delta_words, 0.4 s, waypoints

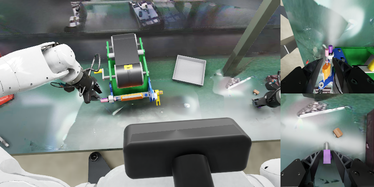R 580 854 436, -9 94 32, 97 1 26, 33. L -172 718 409, 35 94 5, -15 1 99, 37. Camera 872, 0 87 50, 100 0 0

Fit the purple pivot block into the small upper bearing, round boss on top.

R right 1 up 1 tipaway 0 close 33 L right 0 open 1
